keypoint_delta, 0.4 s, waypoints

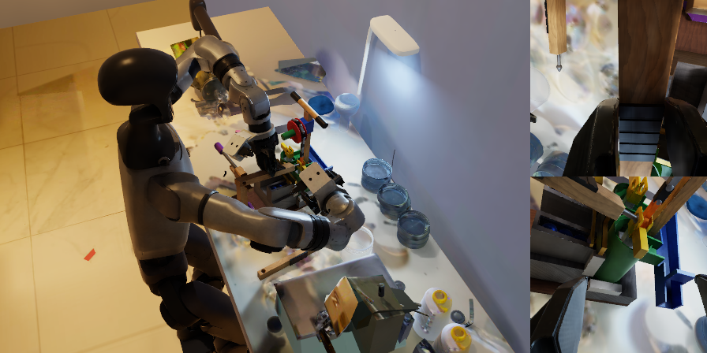R 112 869 757, -27 44 85, 77 -43 47, 59. L 8 878 799, 16 95 -28, -57 32 76, 22. Camera 1028, 0 75 67, 100 0 0

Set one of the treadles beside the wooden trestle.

R500500500496502498503498502 L508499505511493482486507515
